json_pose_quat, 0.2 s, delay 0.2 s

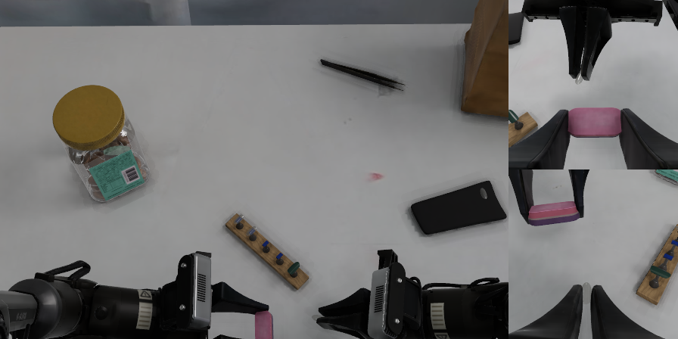R 227 -15 67, 8 87 -48, 99 -11 -4, 6. L 206 73 90, 7 -88 -46, -100 -7 -2, 36. Camera -15 21 881, 48 7 -87, 5 -100 -5
{"right": {"position": [0.227, -0.015, 0.067], "rotation": [0.352, -0.648, -0.566, -0.370], "gripper": 0.006}, "left": {"position": [0.206, 0.073, 0.090], "rotation": [0.346, 0.621, -0.587, 0.386], "gripper": 0.036}}

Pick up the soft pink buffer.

{"right": {"position": [0.210, 0.018, 0.082], "rotation": [0.382, -0.572, -0.629, -0.363], "gripper": 0.004}, "left": {"gripper": 0.033}}
